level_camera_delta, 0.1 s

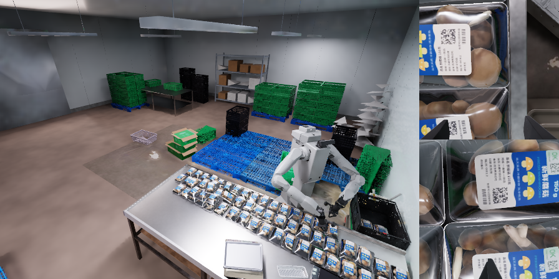R 1070 1594 1262, 35 91 -21, -58 3 -82, 0. L 1210 1579 1434, -27 96 10, 58 8 81, 53. Base. Camera 1727, 0 45 89, 100 0 0

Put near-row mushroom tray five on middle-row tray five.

R535493499496499499500 L529504503501497497501
